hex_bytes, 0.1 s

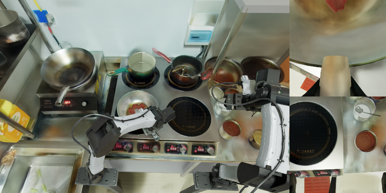R 408 620 386, 3 90 44, 100 0 -7, 98. L 20 854 376, -14 95 28, 89 0 45, 26. Camera 1083, -1 82 57, 100 1 0

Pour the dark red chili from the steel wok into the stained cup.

8008008008008008000008008017FA800800800FFF
